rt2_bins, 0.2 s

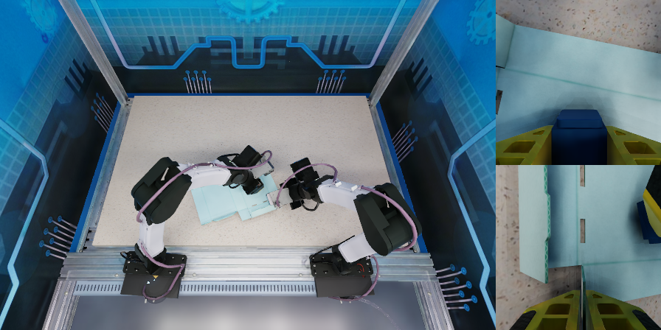R 238 -117 26, 18 50 -84, 86 33 38, 3. L 295 -29 31, 24 -40 -88, -85 -53 1, 31. Camera -153 0 954, 49 0 -87, 0 -100 0

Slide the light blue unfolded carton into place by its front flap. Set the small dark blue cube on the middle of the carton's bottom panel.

0 128 128 128 128 128 128 255 128 128 128 128 127 128 197
